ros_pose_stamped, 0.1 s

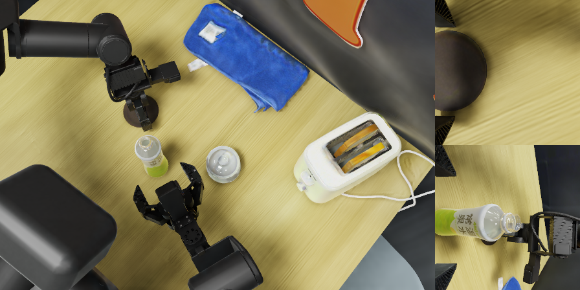R 281 65 154, 29 82 -50, 94 -33 0, 108. L 390 268 -11, 0 0 -100, -45 -89 0, 108. Camera 161 -218 1197, 23 21 -95, 66 -75 0
right_pose: {position: {x: 0.2807, y: 0.0653, z: 0.1535}, orientation: {x: -0.707, y: -0.500, z: -0.407, w: 0.290}}
right_gripper: {position: 0.1080}
left_pose: {position: {x: 0.3902, y: 0.2682, z: -0.0106}, orientation: {x: 0.973, y: -0.232, z: -0.001, w: 0.002}}
left_gripper: {position: 0.1080}

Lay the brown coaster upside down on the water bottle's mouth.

right_pose: {position: {x: 0.2807, y: 0.0653, z: 0.1535}, orientation: {x: -0.707, y: -0.500, z: -0.408, w: 0.290}}
left_pose: {position: {x: 0.3892, y: 0.2691, z: -0.0144}, orientation: {x: 0.973, y: -0.231, z: -0.003, w: 0.001}}
